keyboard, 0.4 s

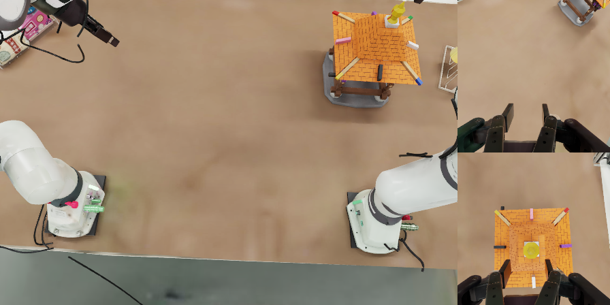R 561 743 777, -25 97 2, 7 0 100, 54. L -326 798 647, 47 88 6, 63 -29 -72, 45. Camera 1205, 2 94 35, 100 -2 0

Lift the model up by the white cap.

esc
